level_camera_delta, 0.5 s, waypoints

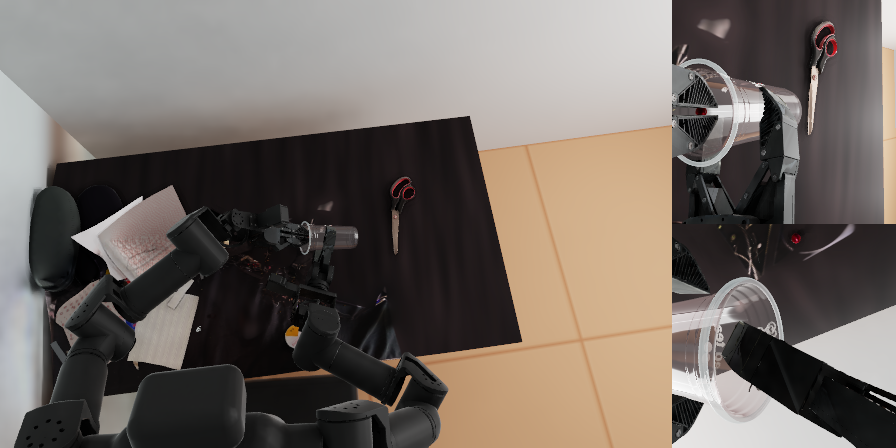R -26 1289 373, 12 35 93, 33 -90 30, 76. L -79 1265 358, 71 70 7, 10 0 -100, 8. Camera 1386, 0 95 30, 100 0 0

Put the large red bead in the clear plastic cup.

R500500500500500500497 L502504502500500501515
